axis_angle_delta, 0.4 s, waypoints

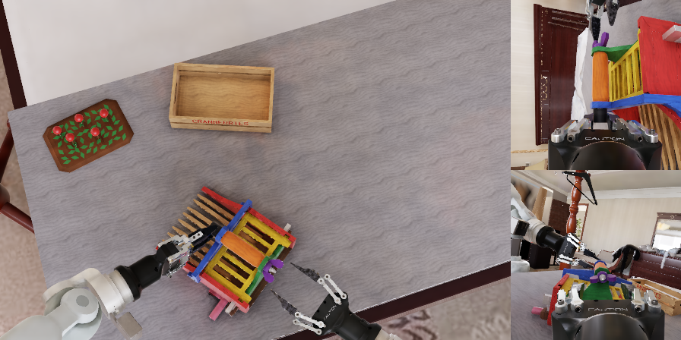R 364 -92 203, 78 63 0, 62 -76 20, 61. L 483 18 212, 36 -91 -23, -15 19 -97, 23. Camera 164 15 1458, 32 -8 -95, -25 -97 0

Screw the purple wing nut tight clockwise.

right position: 0.2 -0.1 0.5; rotation: -0.71 -0.68 0.18 7.3; gripper: 6.2
left position: 0.0 0.0 0.0; rotation: 0.86 -0.38 0.35 0.1; gripper: 0.0
